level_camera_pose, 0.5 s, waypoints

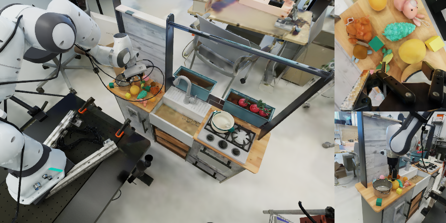R -209 850 759, 10 99 -4, -90 7 -44, 77. Camera 926, 0 85 53, 100 0 0
R448712440510599496410507456077

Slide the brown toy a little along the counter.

R459705439508598518401510491064
